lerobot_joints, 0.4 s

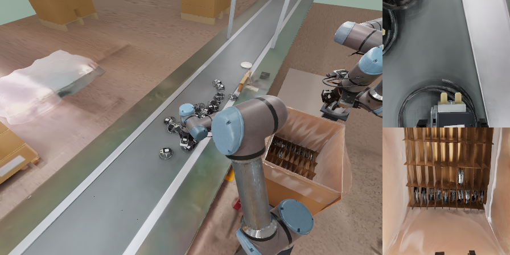R joints 161 -78 75 -68 -100 -207, 75 -9 383, 7 -36 -93, 98 18 0, 23. L joints 67 -57 104 -137 -91 -109, 601 390 29, 0 0 -100, -100 5 0, 49. Camera 143 874 958, 44 -49 -75, -76 -65 -2
{"right_j1.pos": 161.0, "right_j2.pos": -78.0, "right_j3.pos": 74.7, "right_j4.pos": -68.0, "right_j5.pos": -100.3, "right_j6.pos": -206.7, "right_grip.pos": 27, "left_j1.pos": 67.0, "left_j2.pos": -57.5, "left_j3.pos": 104.1, "left_j4.pos": -136.6, "left_j5.pos": -90.6, "left_j6.pos": -109.2, "left_grip.pos": 56}

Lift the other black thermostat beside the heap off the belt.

{"right_j1.pos": 161.0, "right_j2.pos": -78.0, "right_j3.pos": 74.7, "right_j4.pos": -68.0, "right_j5.pos": -100.3, "right_j6.pos": -206.8, "right_grip.pos": 28, "left_j1.pos": 66.8, "left_j2.pos": -57.2, "left_j3.pos": 104.2, "left_j4.pos": -137.0, "left_j5.pos": -90.6, "left_j6.pos": -109.6, "left_grip.pos": 55}
